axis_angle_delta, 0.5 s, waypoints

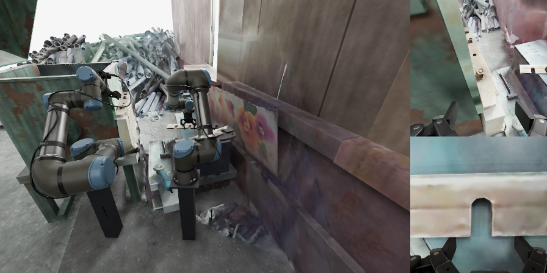R 646 -231 4, 0 -6 -100, -7 -100 6, 88. L 259 198 406, 80 15 -59, 11 -99 -10, 87. Camera -829 -426 742, 88 3 -48, 4 -100 0

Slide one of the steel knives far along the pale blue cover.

right position: 1.0 -0.1 0.1; rotation: 0.28 -0.96 -0.10 0.3
